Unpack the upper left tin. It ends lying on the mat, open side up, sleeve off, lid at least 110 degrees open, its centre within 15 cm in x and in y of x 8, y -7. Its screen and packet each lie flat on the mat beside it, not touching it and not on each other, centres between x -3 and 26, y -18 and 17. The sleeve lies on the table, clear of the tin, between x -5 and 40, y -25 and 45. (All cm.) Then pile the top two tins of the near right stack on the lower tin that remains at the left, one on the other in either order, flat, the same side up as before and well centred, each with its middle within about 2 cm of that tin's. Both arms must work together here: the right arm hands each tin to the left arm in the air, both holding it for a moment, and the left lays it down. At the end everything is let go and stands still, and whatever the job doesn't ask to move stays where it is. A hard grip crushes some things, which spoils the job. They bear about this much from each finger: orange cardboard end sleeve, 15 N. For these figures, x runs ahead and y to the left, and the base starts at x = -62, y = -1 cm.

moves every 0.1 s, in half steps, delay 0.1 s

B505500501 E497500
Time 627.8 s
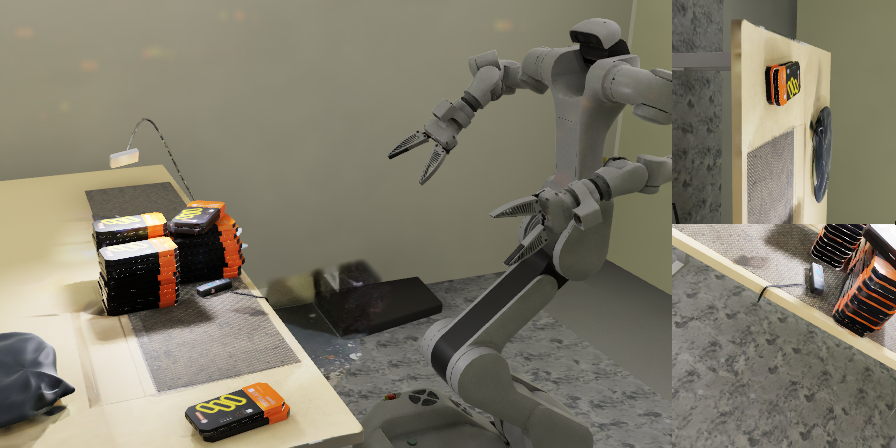C520 R548655777430566474439462570119e633616868 L588659654411535469468406487119e739625722 E500530

B510499501
B515499500
B519498500
B521498500
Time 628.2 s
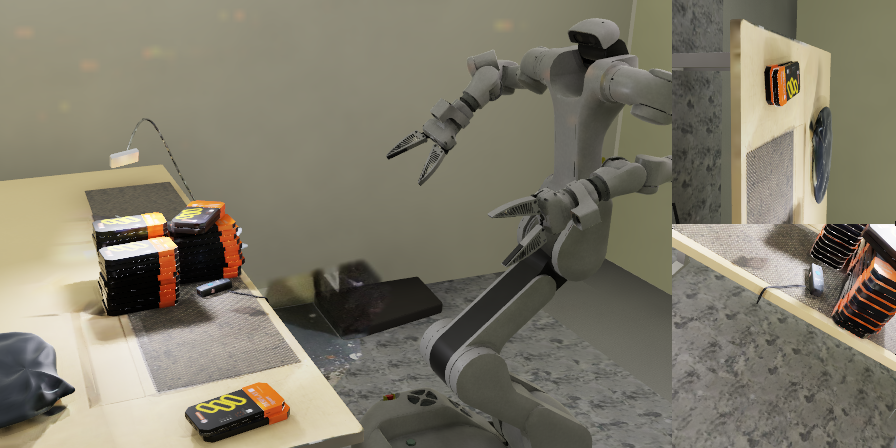C520 R547655777430566474439462570119e632616868 L587659654411535469468406487119e737625722 E500530

B521497500
B521497500
B521496500
B521496500
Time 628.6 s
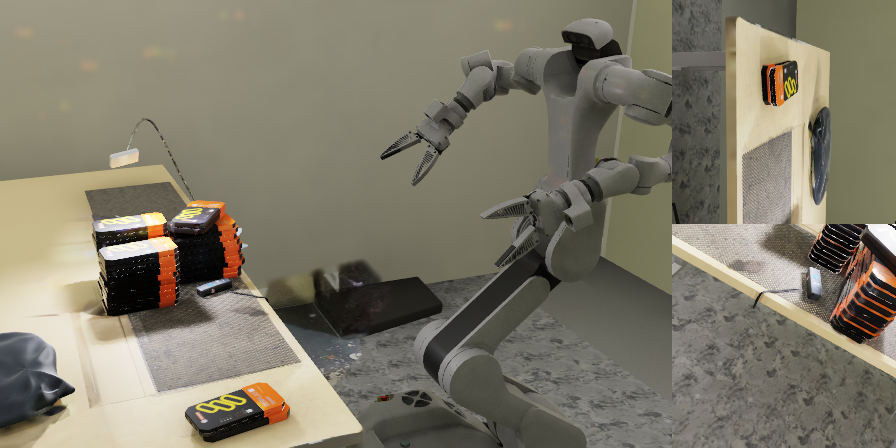C520 R542655775430566474439462570119e627616866 L582659652411535469468406487119e733625721 E500530

B522496500
B522496500
B522496500
B522496500
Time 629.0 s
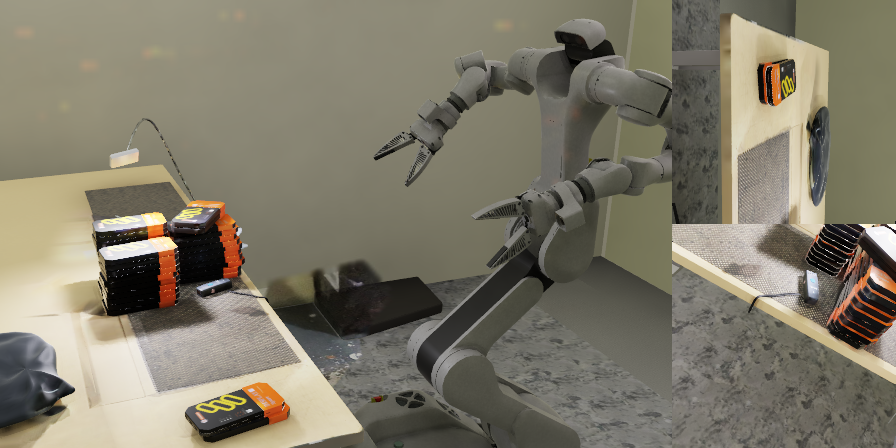C520 R537655774430566474439462570119e622616865 L578659651411535469468406487119e728625720 E500530

B522496500
B522496500
B522496500
B521496500
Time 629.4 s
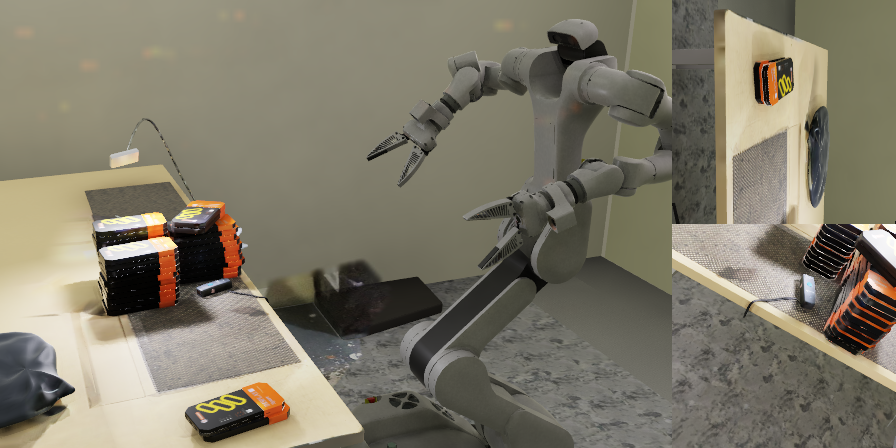C520 R532655773430566474439462570119e617616864 L572659650411535469468406487119e722625718 E500530

B521496500
B521496499
B521496500
B522496500
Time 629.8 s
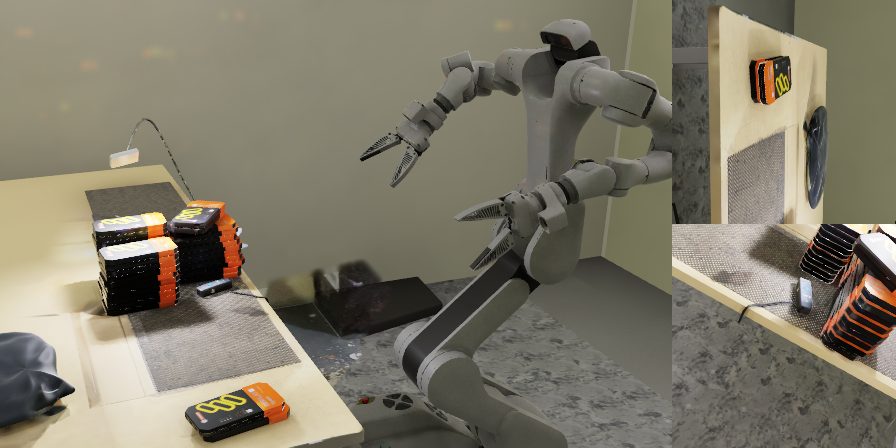C520 R527655771430566474439462570119e612616863 L567659649411535469468406487119e718625717 E500530

B522497500
B522497500
B522497500
B522496500
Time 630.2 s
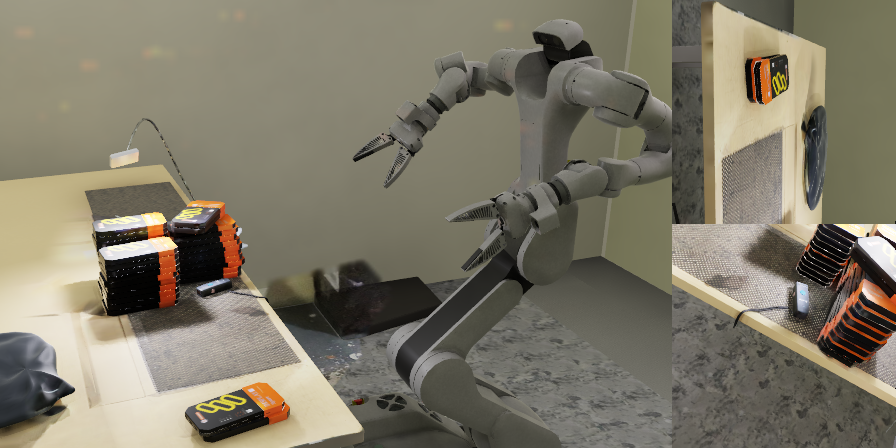C520 R523655770430566474439462570119e608616861 L563659647411535469468406487119e713625716 E500530

B521496500
B521496500
B521496499
B521496500
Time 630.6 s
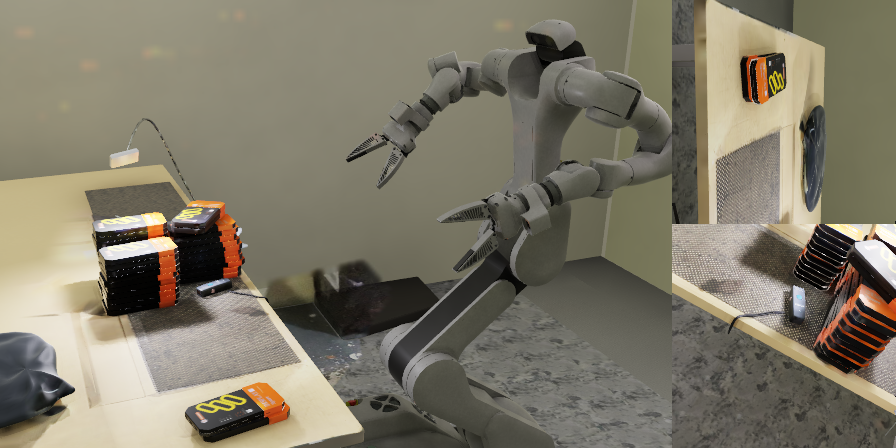C520 R518655769430566474439462570119e603616860 L558659646411535469468406487119e708625715 E500530

B522496500
B522496500
B522496500
B522496500
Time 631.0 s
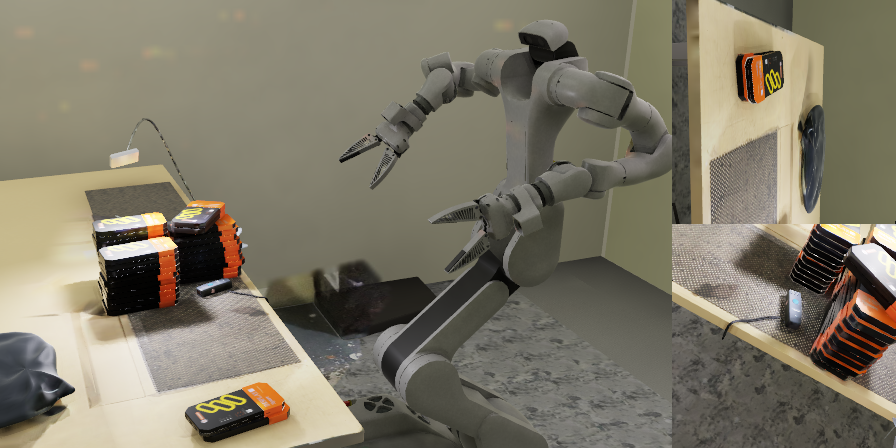C520 R513655768430566474439462570119e598616859 L553659645411535469468406487119e704625714 E500530

B522496500
B521496500
B521496500
B521496500
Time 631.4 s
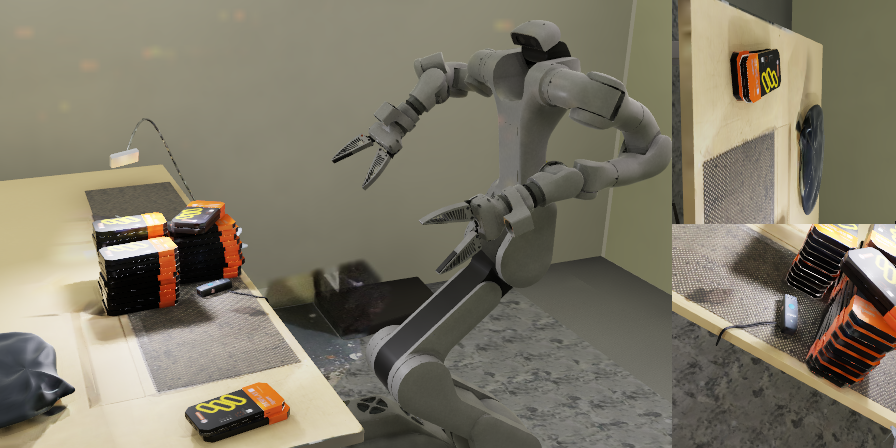C520 R507655767430566474439462570119e592616858 L548659644411535469468406487119e698625712 E500530

B521496499
B522496500
B522496500
B522496500
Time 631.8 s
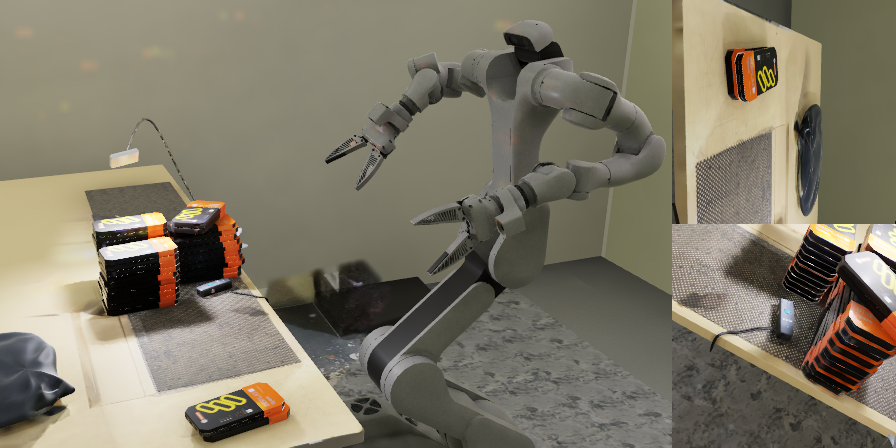C520 R503655765430566474439462570119e588616857 L543659643411535469468406487119e693625711 E500530

B522497500
B522497500
B521497500
B521496500
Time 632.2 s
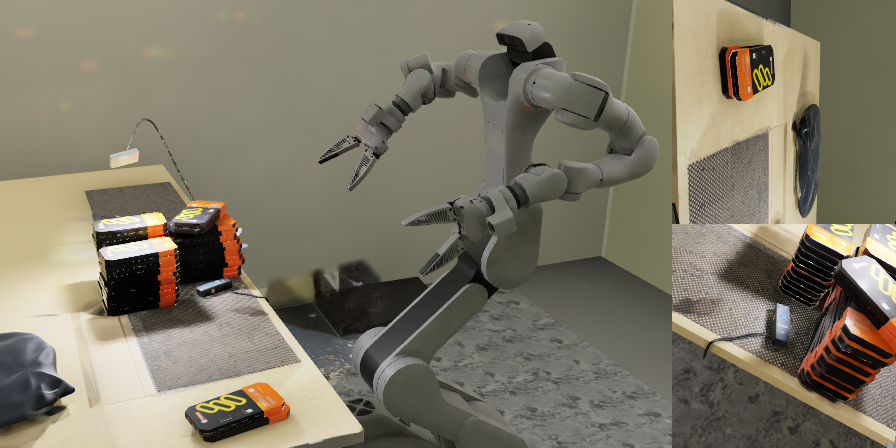C520 R498655764430566474439462570119e583616855 L538659641411535469468406487119e688625710 E500530

B521496500
B521496499
B522496500
B522496500
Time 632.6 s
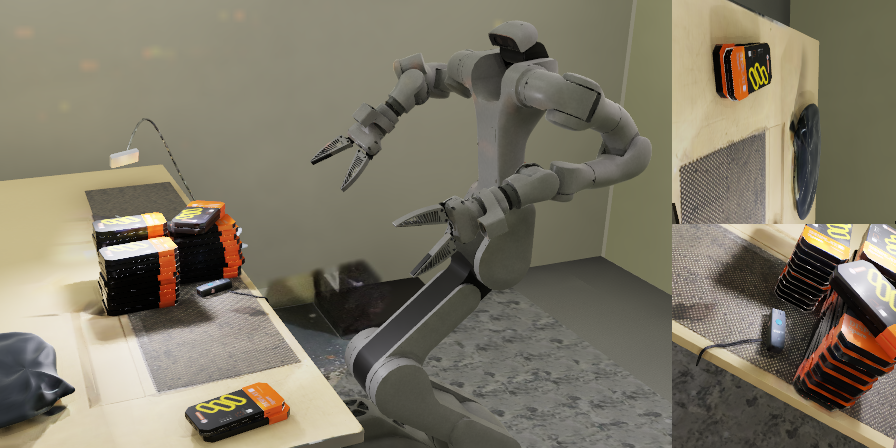C520 R494655763430566474439462570119e579616854 L534659640411535469468406487119e684625709 E500530

B522496500
B522496500
B522496500
B521496500
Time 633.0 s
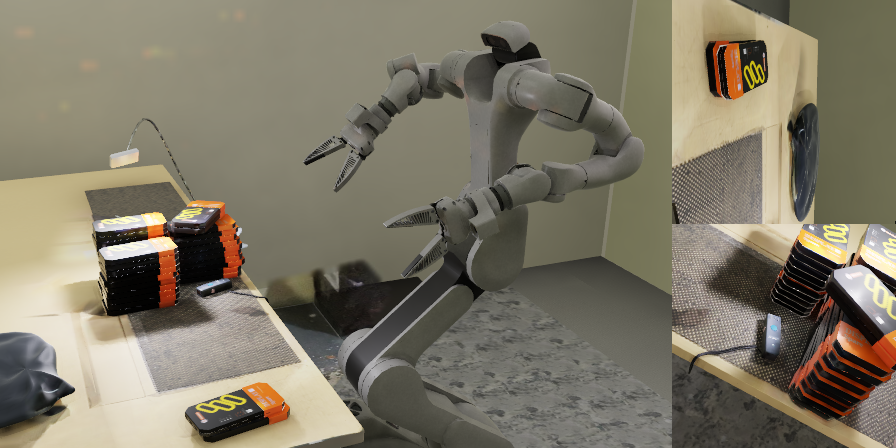C520 R488655762430566474439462570119e573616853 L528659639411535469468406487119e679625707 E500530

B521496500
B521496500
B521496500
B522496500
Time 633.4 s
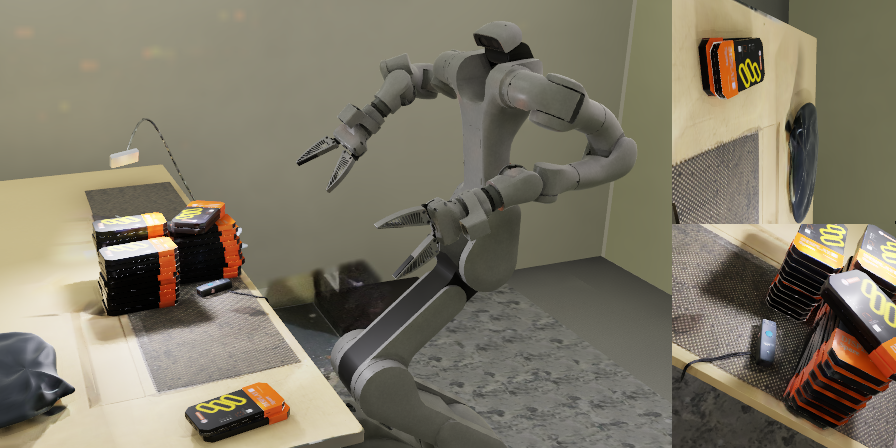C520 R484655761430566474439462570119e569616852 L524659638411535469468406487119e674625706 E500530

B522496499
B522496499
B522496500
B521497500
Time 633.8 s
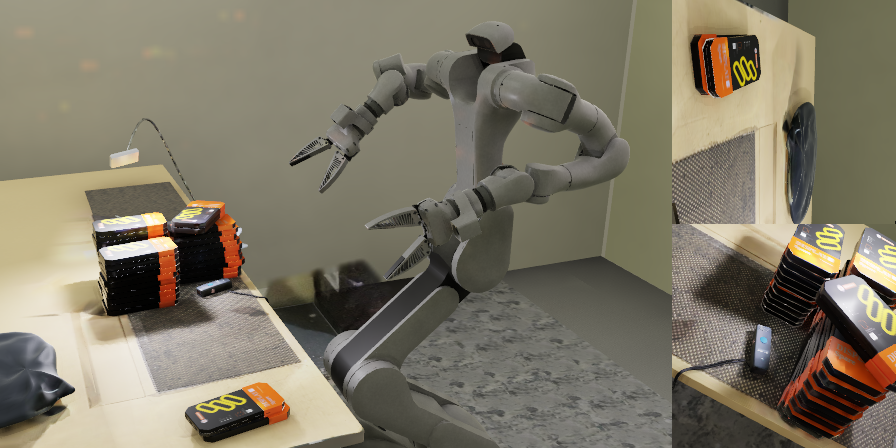C520 R478655760430566474439462570119e563616851 L519659637411535469468406487119e669625705 E500530

B521497500
B521497500
B521496500
B522496500
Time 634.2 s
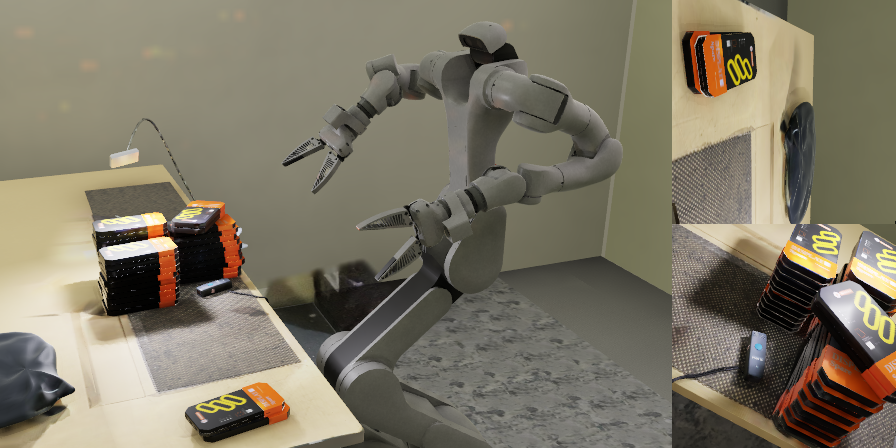C520 R474655758430566474439462570119e559616849 L514659635411535469468406487119e664625704 E500530

B522496500
B522496499
B522496500
B522496500
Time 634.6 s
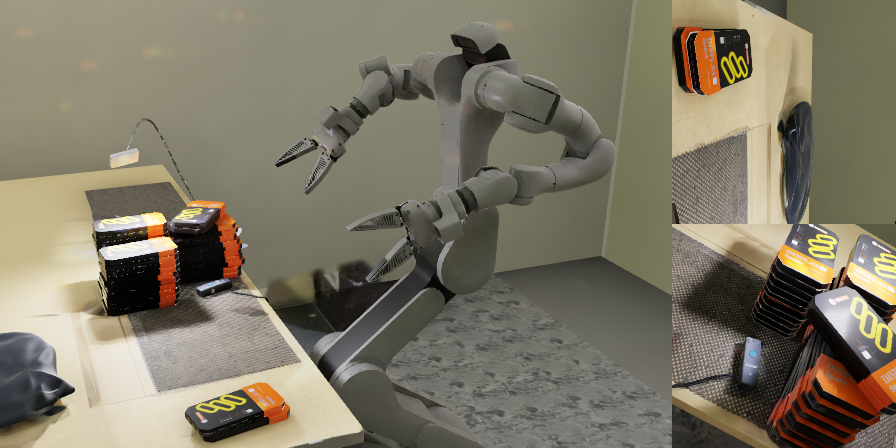C520 R469655757430566474439462570119e554616848 L510659634411535469468406487119e660625703 E500530

B522496499
B521496500
B521496500
B521496500
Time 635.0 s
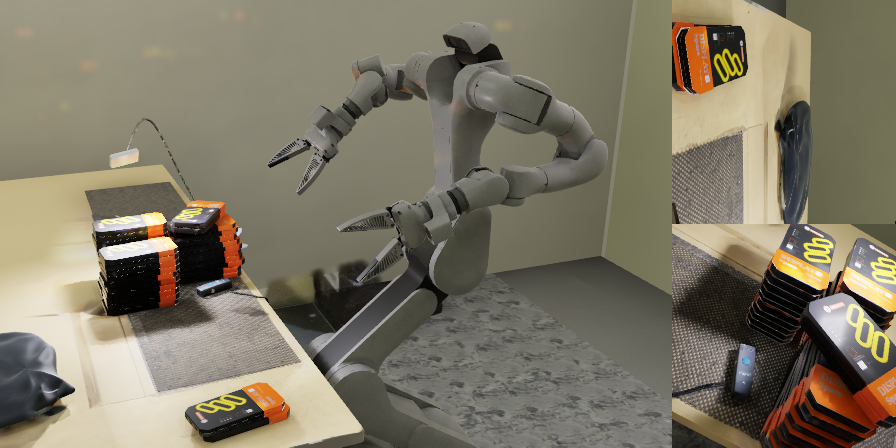C520 R464655756430566474439462570119e549616847 L504659633411535469468406487119e654625701 E500530

B521496500
B522496499
B522496499
B522496500
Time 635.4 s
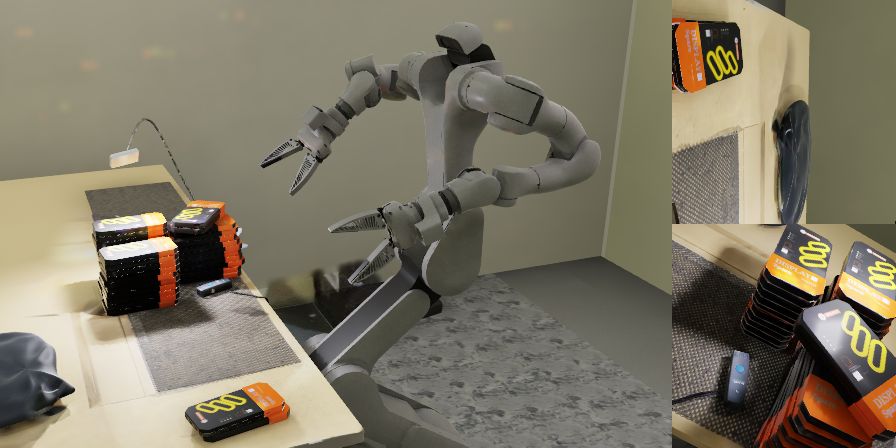C520 R459655755430566475439462570119e544616846 L499659632411535469468406487119e650625700 E500530

B522496500
B522496500
B522496500
B521497500
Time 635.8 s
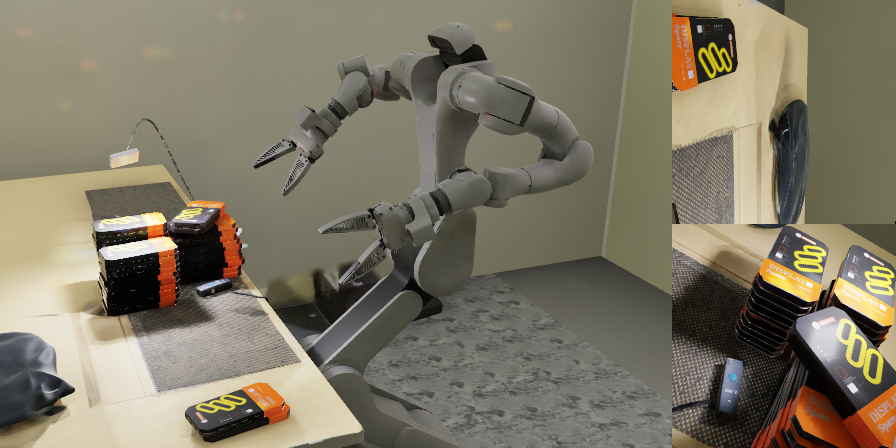C520 R455655754430566475439462570119e540616845 L495659631411535469468406487119e645625699 E500530

B521497500
B521497499
B521496499
B522496500
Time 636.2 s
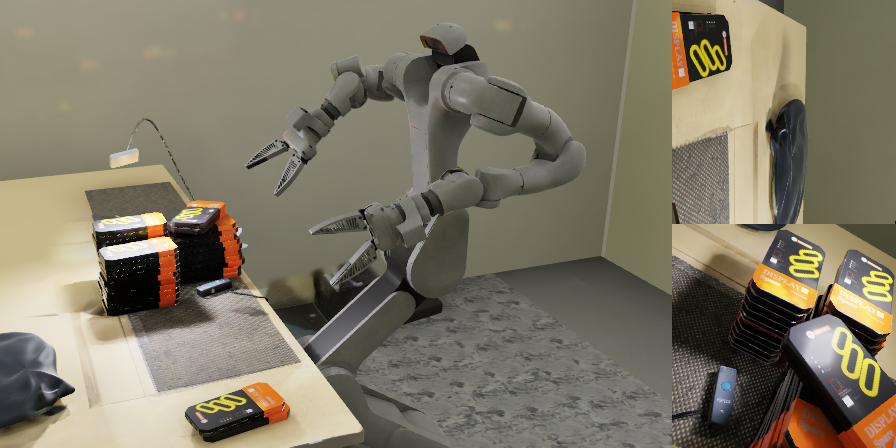C520 R450655753430566475439462570119e535616844 L490659630411535470468406487119e641625698 E500530

B522496500
B522496500
B522496500
B522496500
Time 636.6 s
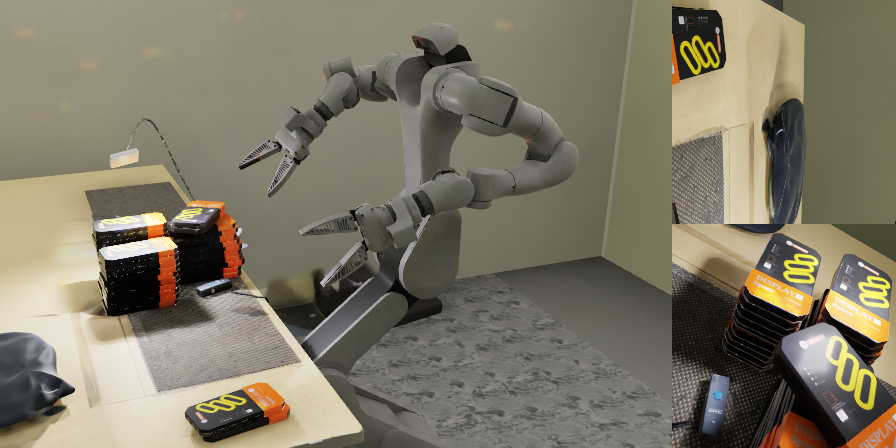C520 R444655751430566475439462570119e530616842 L485659628411535470468406487119e635625697 E500530

B521496500
B521496500
B521496499
B521496499
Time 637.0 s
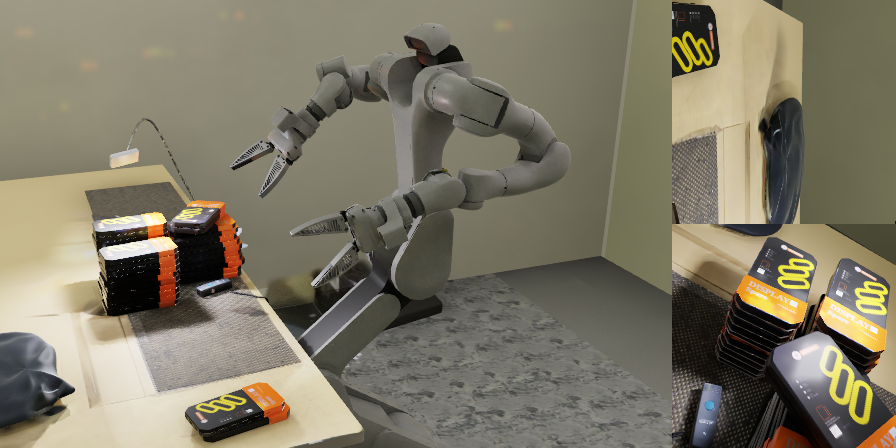C520 R440655750430566475439462570119e525616841 L480659627411535470468406487119e630625695 E500530

B522496500
B522496500
B522496500
B522496500
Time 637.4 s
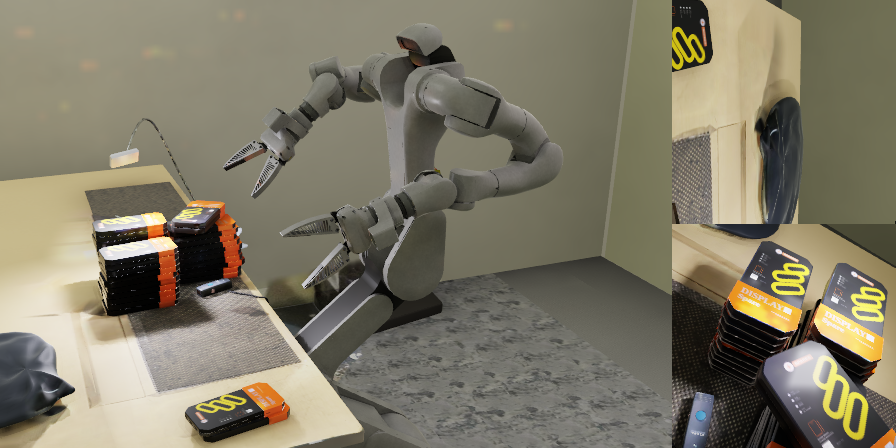C520 R435655749430566475439462570119e520616840 L475659626411535470468406487119e625625694 E500530

B522496500
B521496500
B521496500
B521497500
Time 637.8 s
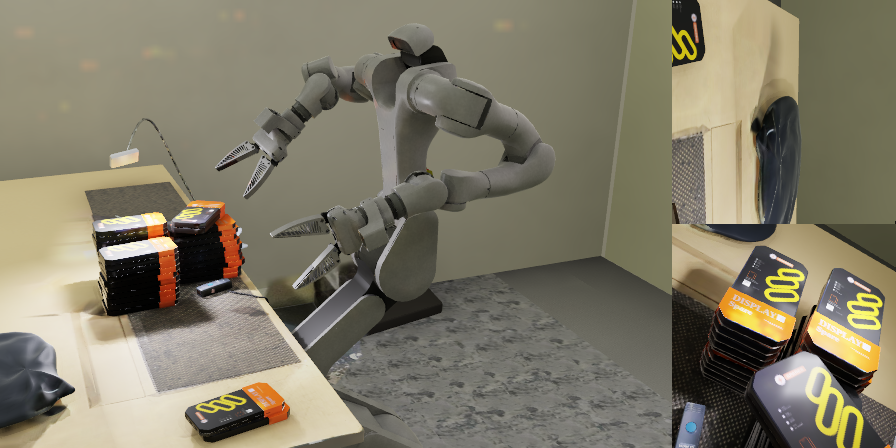C520 R430655748430566475439462570119e516616839 L470659625411535470468406487119e621625693 E500530

B521497500
B522497499
B522496499
B517496500
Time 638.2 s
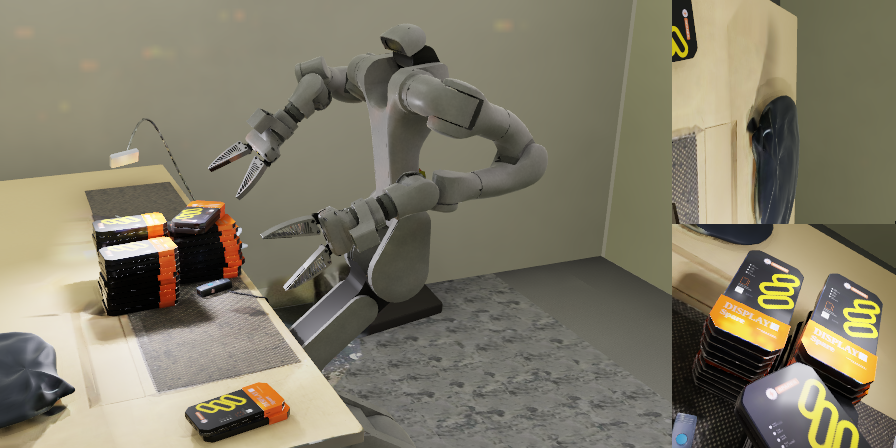C520 R425655747430566475439462570119e511616838 L465659624411535470468406487119e616625692 E500530

B512497500
B507498500
hold
hold
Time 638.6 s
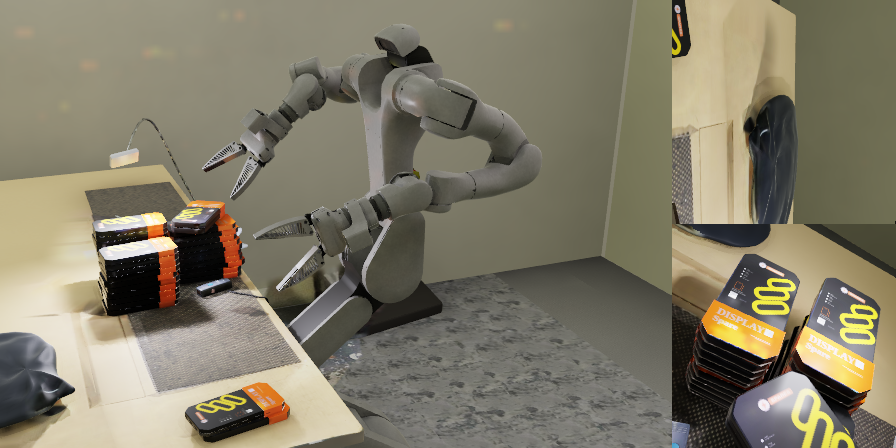C520 R423655746430566475439462570119e508616837 L463659623411535470468406487119e613626689 E500530

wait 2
L484510486494510494500
L466518471490518486500
L430526452481534476500e458606292
L409534434473548469500e428588222
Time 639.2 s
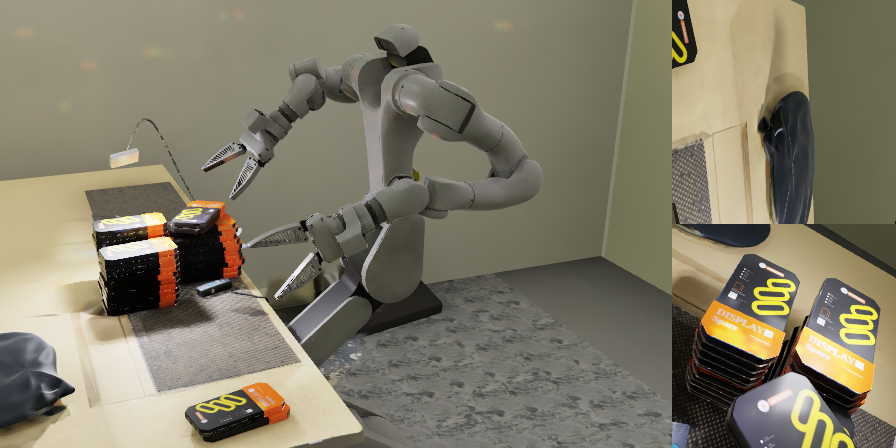C520 R422655746430566475439462570119e508616837 L459664619412541476459409493119e610633676 E500530

L396534417467554467500e399538195
L393530412465554467500
L393540401461556461500
L392542390460560458500e327342257
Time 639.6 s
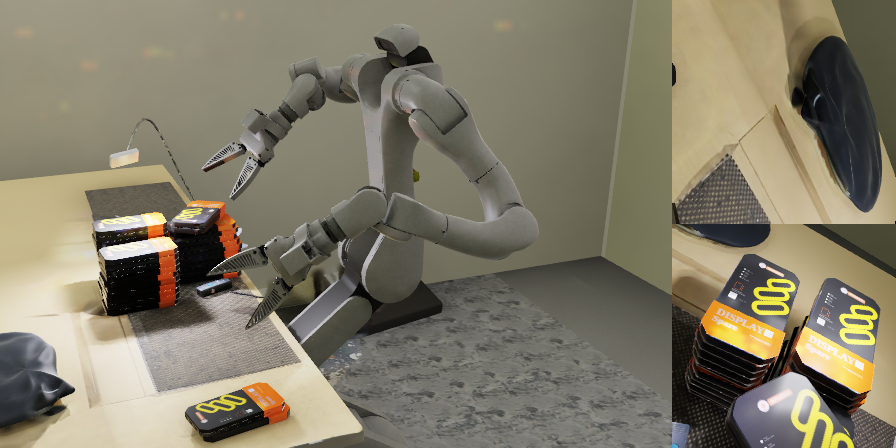C520 R422655746430566475439462570119e508616837 L439676604422563501441426532119e587634621 E500530

L410538388460556456500e318296307
L425542381459554454500e292306361
L450526366458544456500e299360419
L463514370462540457500e303404457
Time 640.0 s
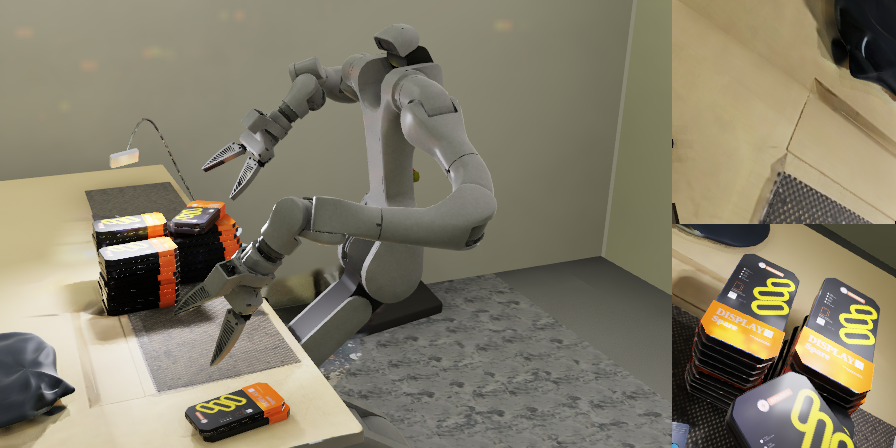C520 R422655746430566475439462570119e508616837 L428690595442580511440448561119e559614593 E500530

L490510389466534456500e332426477
L511510408468530457500e355438490
L551512439471522456500e405436492
L576510469477512462500
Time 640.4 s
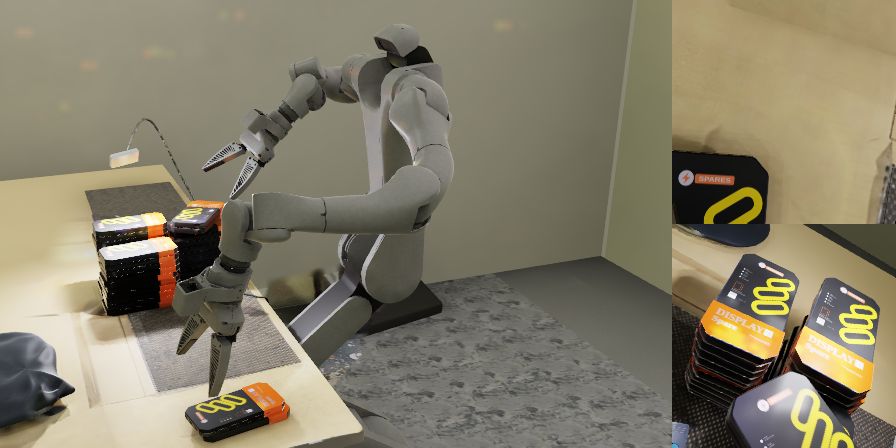C520 R422655746430566475439462570119e508616837 L434701581475597503445483582119e533601588 E500530

L575516480483504471500
L549502475486500480500
L511484481491500495500
L484474486496498505500
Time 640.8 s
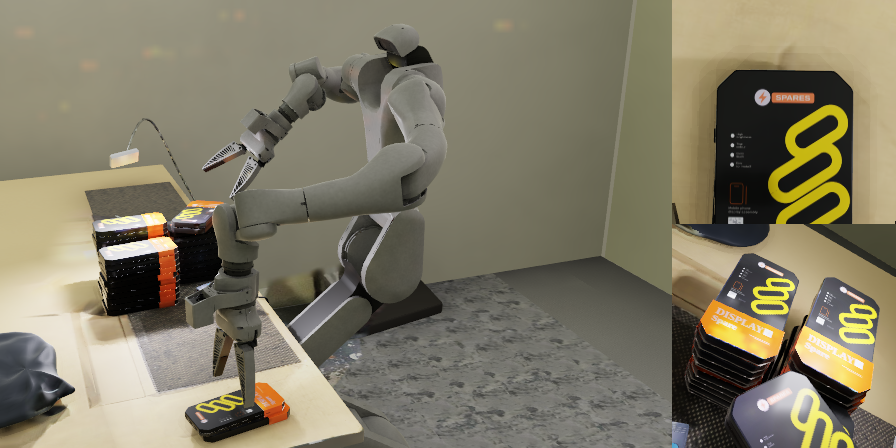C520 R422655746429566475440462570119e508616837 L448705579492600495446500584119e527591587 E500530

L491490495
L497496497
L496496499
L496498499
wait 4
L499518497501502498495
L497536497502502494495
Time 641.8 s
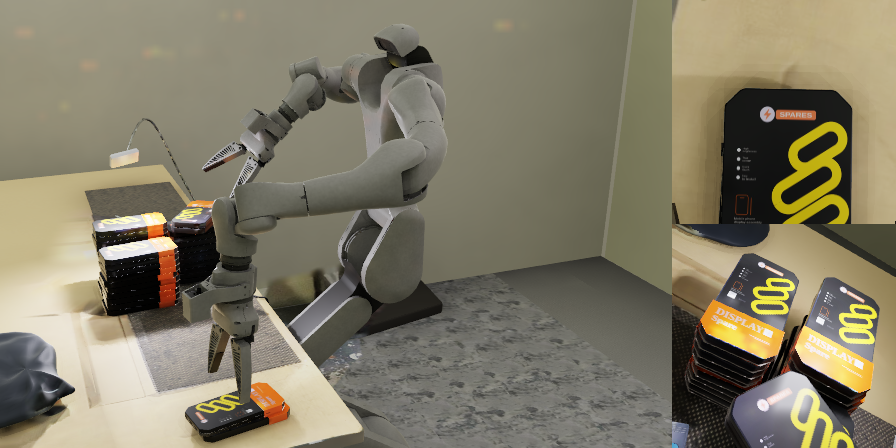C520 R422655746429566475440462570119e508616837 L446705577491599494445500584116e525590588 E500530

L495554502505504491495
L494564504505504491500
L495550507504502495500e455500514
L501534509e472490507
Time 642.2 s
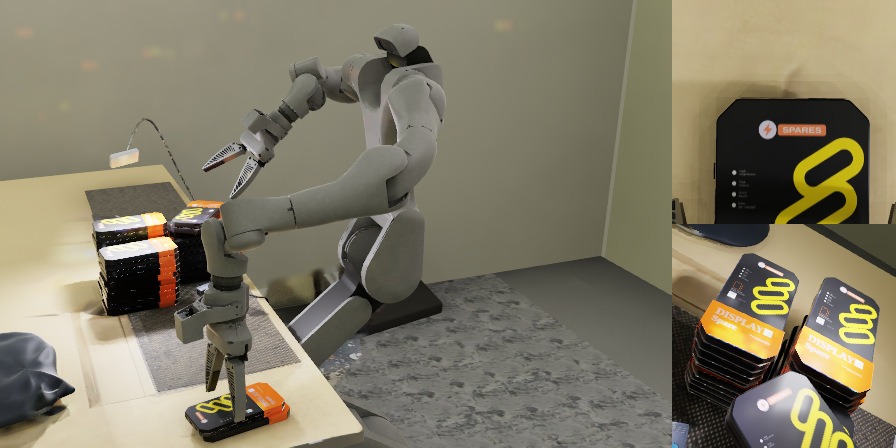C520 R422655746429566475440462570119e508616837 L446715577496600497447500585112e519593590 E500530

L483498494
L493498495
hold
L502502501
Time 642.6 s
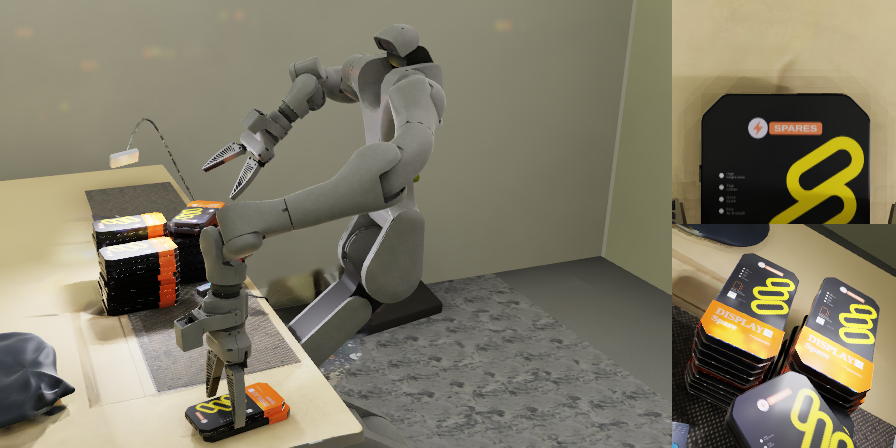C520 R422655746429566475440462570119e508616837 L445717577495600497447500585112e516592590 E500530

L502502501
L502502501
hold
L503500499500500500495
L502500501500500500495
L502500501500500500490
L502500501500500500490
L503502499501500498490
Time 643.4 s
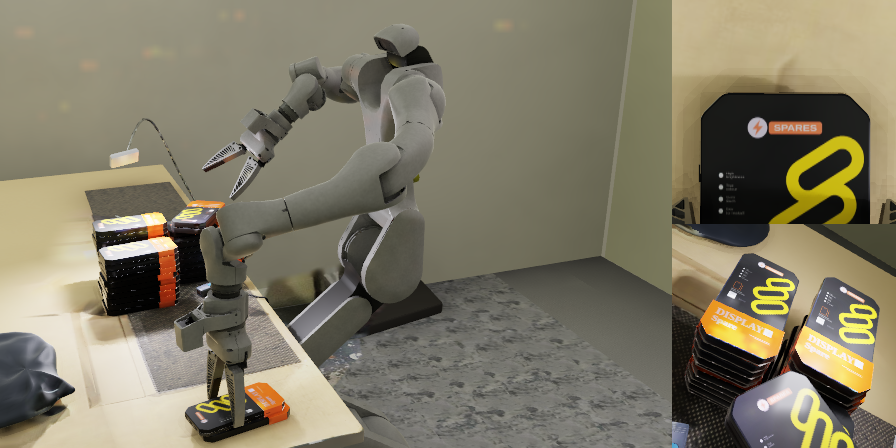C520 R422655746429566475440462570119e508616837 L445717577495600497447500585097e516592590 E500530

L500500500500500500490
L499500502500502500490
L500500500500500500495
L501500498500500500495
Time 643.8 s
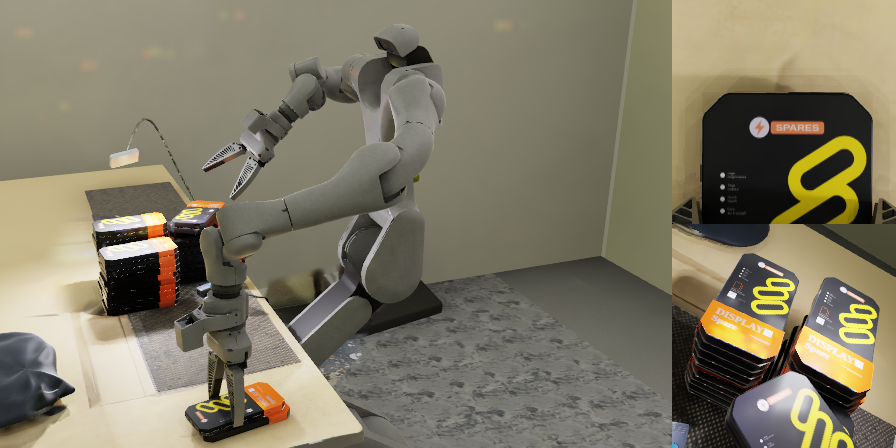C520 R422655746429566475440462570119e508616837 L445717577496600497447500585094e516592590 E500530

L500500500500500500495
L500500500500500500505
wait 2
L499484502
L499468502
L479470541
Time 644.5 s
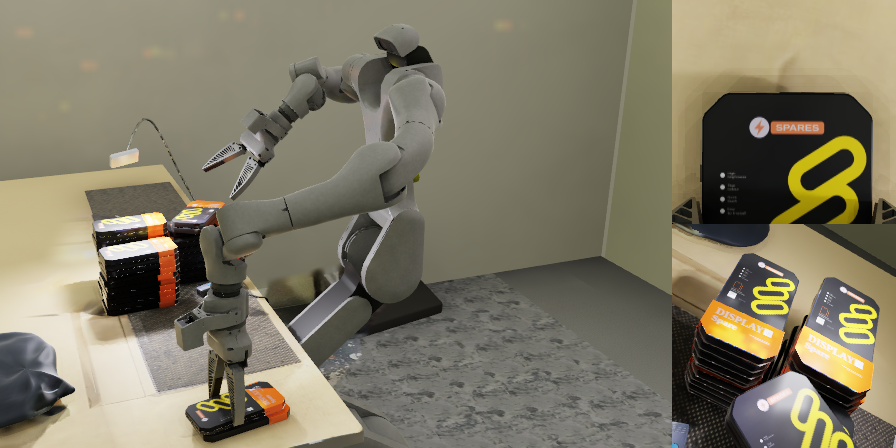C520 R422655746429566475440462570119e508615837 L445715578496600498447500585094e515592591 E500530

Re509468511 L462478578
R504508472495496502489e513474511 L449492609e469490510
R515528439490492503489 L444498618e451478519
R513528396482486511500 L428488621499498504500
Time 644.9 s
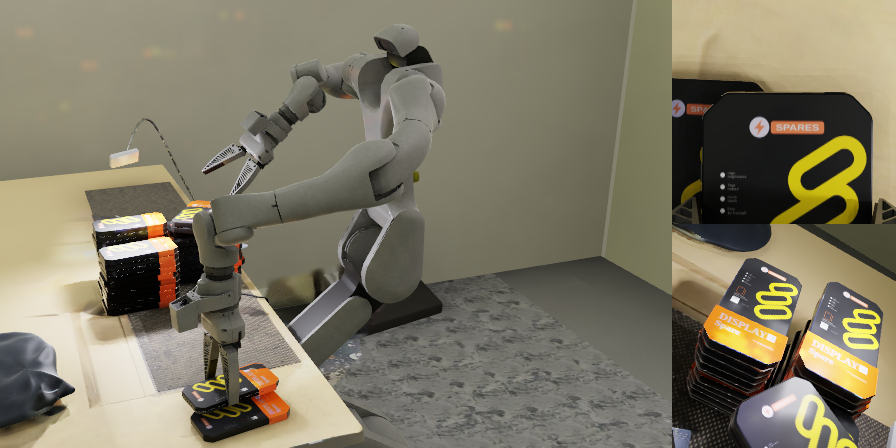C520 R423657741429564472439463570107e509614838 L439715597498600498447501584094e511590593 E500530

R513530365476480515500 L424484622498498506500
R513528346473478518500 L428488623
R510530343472478520500 L429488624
R505536345475482517500 L433490625
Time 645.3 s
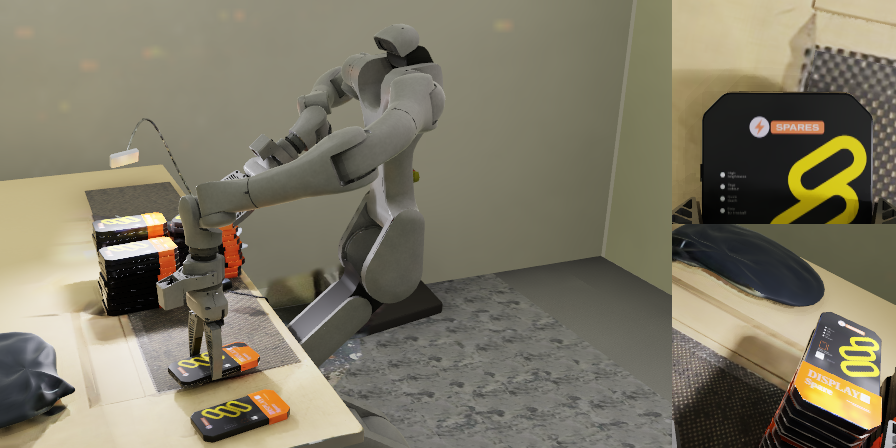C520 R427666717429554455433469568107e508617836 L429714618497600497445501584094e499586599 E500530

R494540339475484517500e507682407 L435492626499500504500
R490548316474492508500e547738360 L436496624
R501562286473494499500e546740319 L440500623e426490591
R510574279477502486500e544720278 L460522585
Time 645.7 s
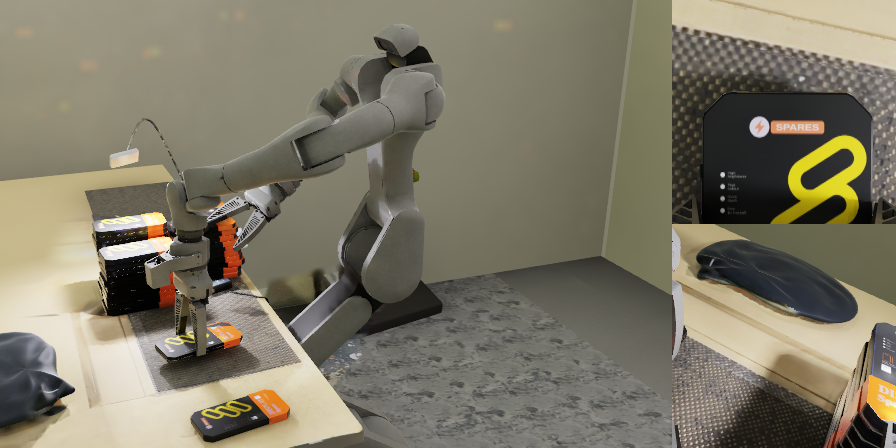C520 R428681700430549449432474569107e506636822 L417715645496600497444501583094e484584613 E500530

R507578297485510476500e542678260 L470538551
R503594334494522462500e554628237 L491536520
R499612375502532452500e562576231 L499522508
R506602411503528455500e556530280 L500510500
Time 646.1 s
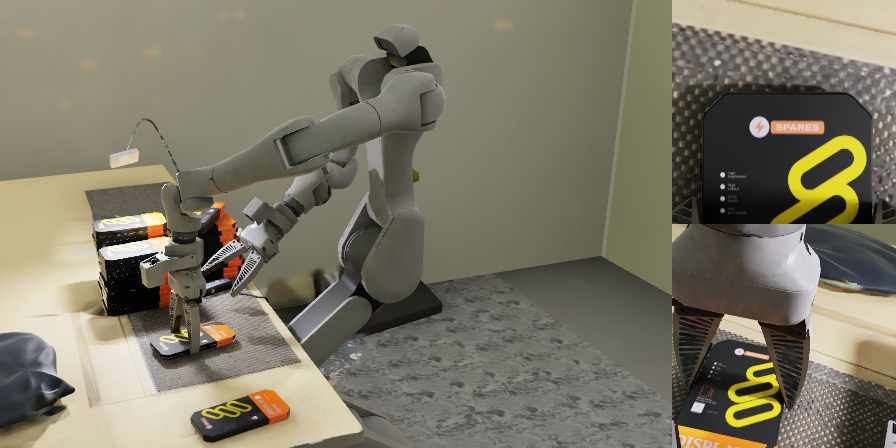C520 R429698674434559453435488575107e514660789 L413720651495600497445500584094e478586621 E500530

R505578438502524463500e543500335 L498504499
R499538472500514481500 Le495492507
R495512496500506494500 Le495492507
R492506512 L497498501
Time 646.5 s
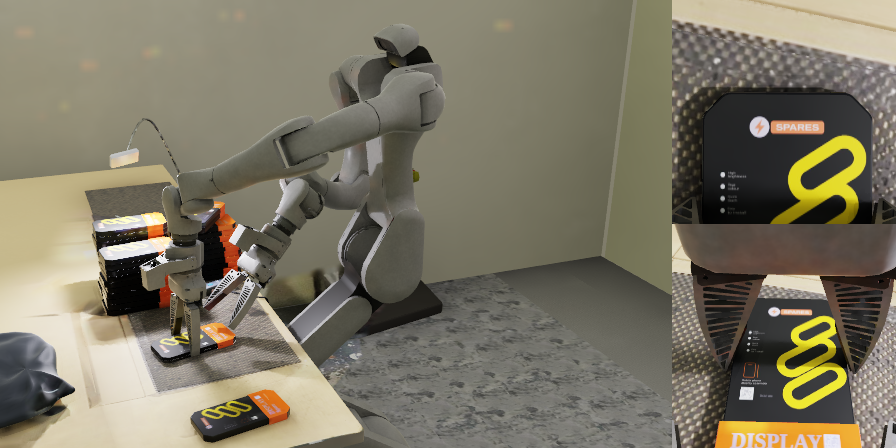C520 R431710662443572461443499582107e521663760 L413721651495600496445500584094e478586622 E500530

R491508514
R492508512
R492508512
R497506509
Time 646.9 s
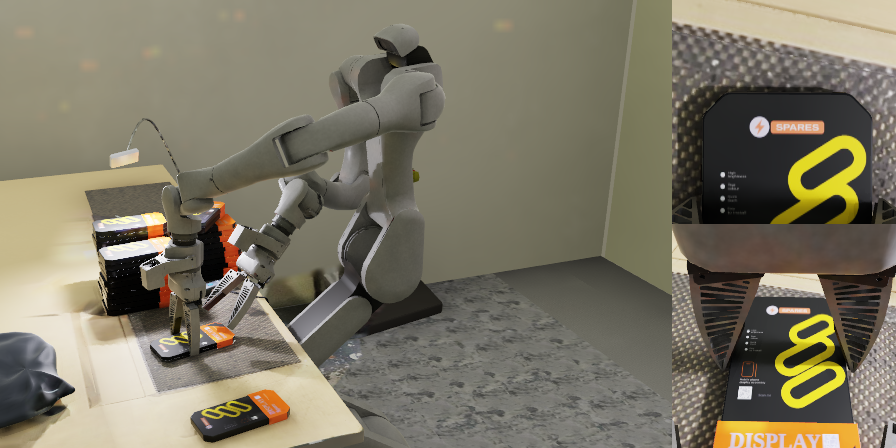C520 R430710662443572462444499583107e521663760 L413721651495600496445500584094e478586622 E500530

R497504508
R499502504
hold
hold
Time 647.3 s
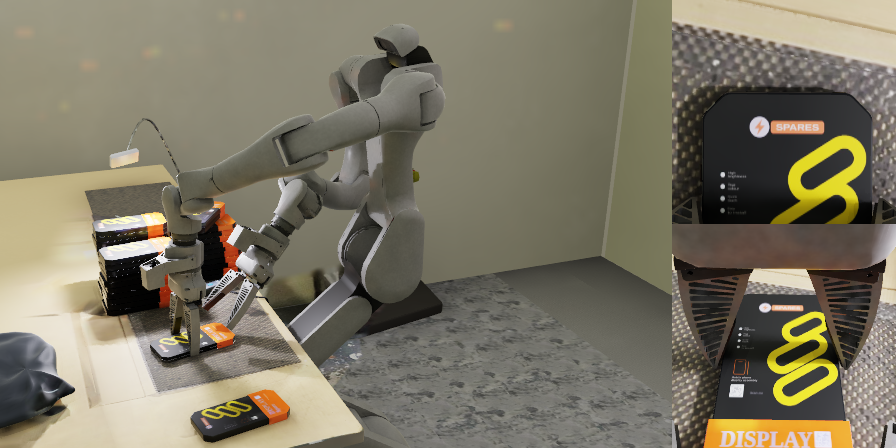C520 R430710663442573462444499583107e520663760 L413721651495600496445500584094e478586622 E500530

hold
R493512495
R488524492
R480536485499502502500
R474542478e500498481
R481532487e510496478
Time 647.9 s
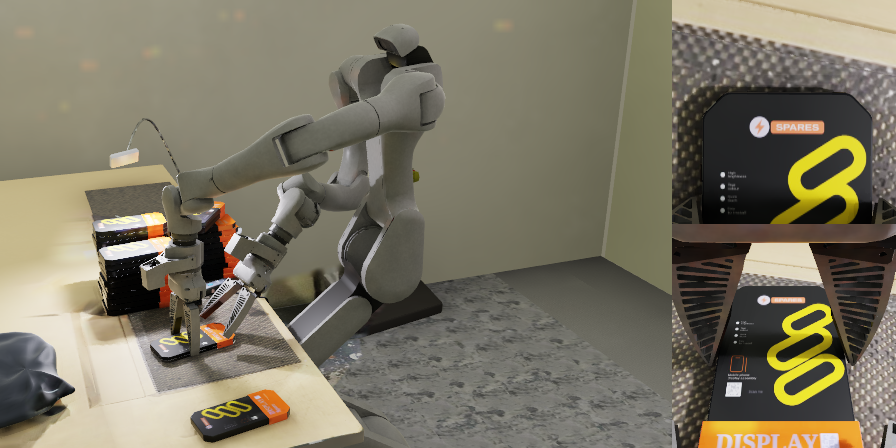C520 R427716661442572463445499584107e520663760 L413721651495600496445500584094e478586622 E500530

R498518493
R503508497
hold
hold
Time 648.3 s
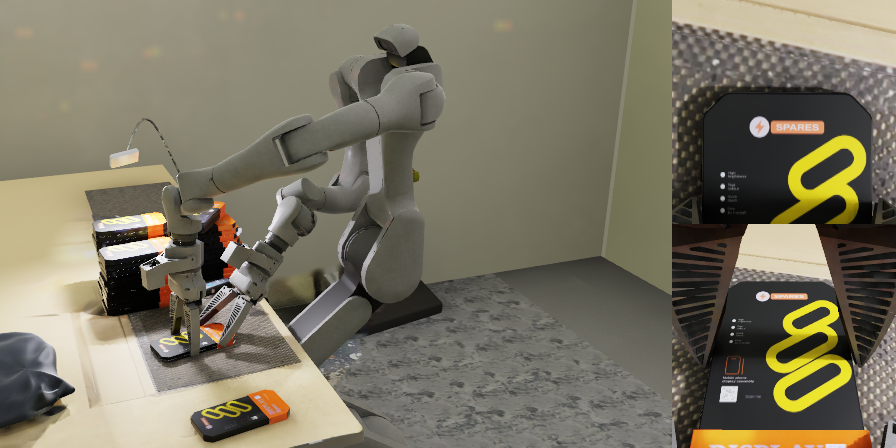C520 R426719660442572462445499584107e521663758 L413721651495600496445500584094e478586622 E500530

hold
R500502500500500500495
R500500500500500500495
R500500500500500500491
R500500500500500500495
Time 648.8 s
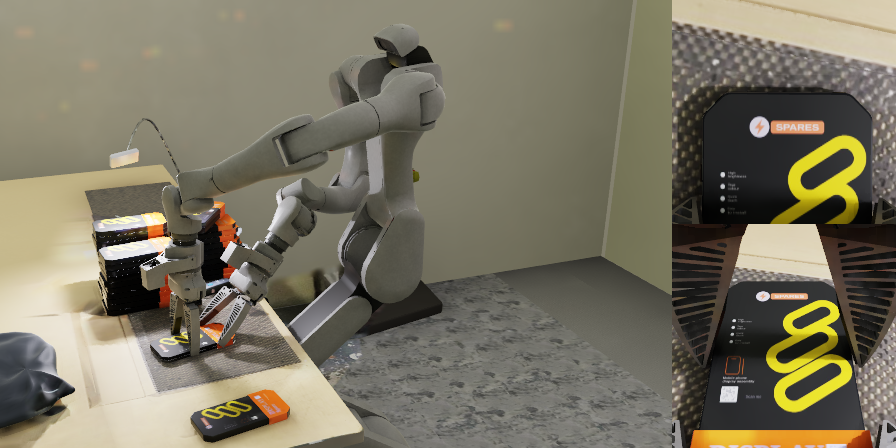C520 R426719660442572462445499584101e521663758 L413721651495600496445500584094e478586622 E500530

hold
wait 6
R503504503
R507506505
R514506509
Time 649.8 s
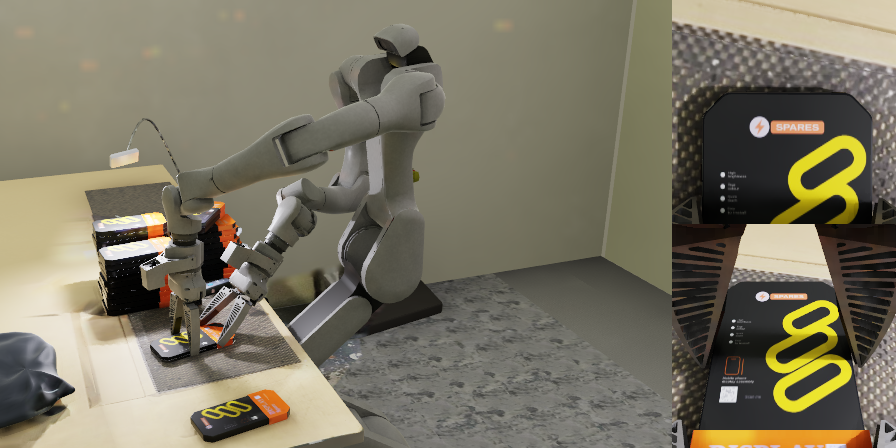C520 R426719660441572462445500584099e521663758 L413721651495600497445500584094e478586622 E500530

R521506514e529496502
R526506516e535496504
R530508517
R539508522
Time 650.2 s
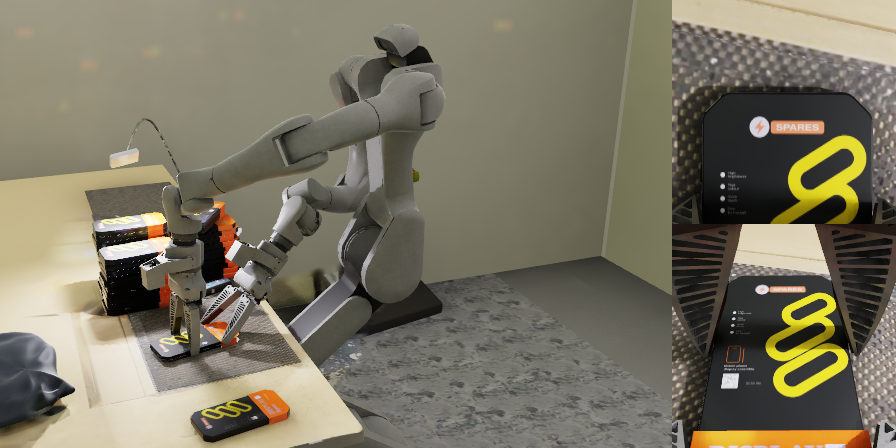C520 R429719662441571462446500584099e527662761 L413721651495600497445500584094e478586622 E500530

R545506528
R551508530
R553506531e548490527
R546508539503496499500e542490536
